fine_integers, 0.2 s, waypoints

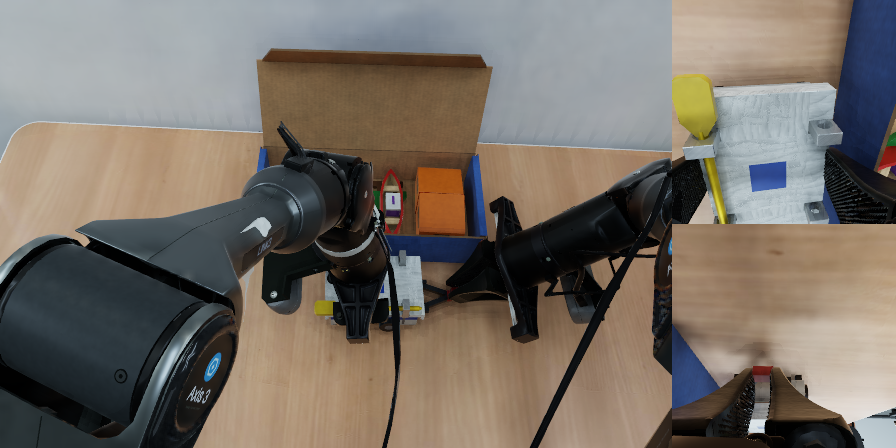R 312 -96 29, -3 65 -76, -100 -6 -1, 12. L 303 12 43, 16 -18 -97, 99 7 15, 73. Camera -30 23 655, 56 4 -83, 7 -100 0
31175,-9565,2878,-18796,17546,6782,1199,30345,1166,4336,19874,21090,-333,7346

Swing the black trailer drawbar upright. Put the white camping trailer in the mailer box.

30965,-9164,3335,-20111,18756,5068,948,30150,1166,4237,19889,21184,-332,3220
